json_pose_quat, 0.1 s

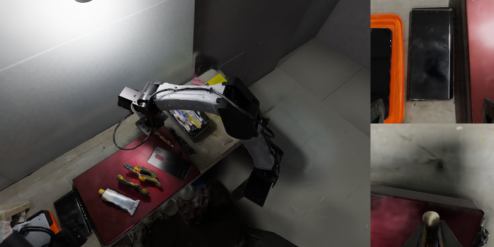R 444 -235 65, 16 -3 -99, -18 -98 0, 13. L 441 188 119, 47 -19 -86, -38 -92 0, 85. Camera 152 3 759, 25 -41 -88, -86 -52 0
{"right": {"position": [0.444, -0.235, 0.065], "rotation": [0.007, 0.992, -0.092, 0.084], "gripper": 0.013}, "left": {"position": [0.441, 0.188, 0.119], "rotation": [0.051, 0.947, -0.188, 0.256], "gripper": 0.085}}

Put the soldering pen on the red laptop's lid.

{"right": {"position": [0.441, -0.234, 0.060], "rotation": [0.009, 0.993, -0.094, 0.077], "gripper": 0.000}}
